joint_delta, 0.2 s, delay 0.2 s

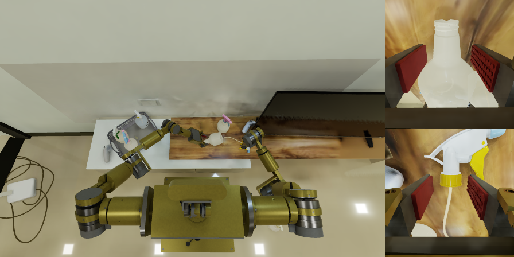R joints -81 88 -121 102 2 -98 -41, 462 -337 44, 19 3 -98, -94 29 -17, 43. L joints -125 -103 145 -42 132 -47 48, 477 -70 44, 8 -56 -82, 99 14 1, 53. Camera -9 2 1410, 39 2 -92, 0 -100 -2

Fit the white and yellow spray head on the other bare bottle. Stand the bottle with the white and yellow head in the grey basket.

R494499502469498538497501 L502469476569489533550502
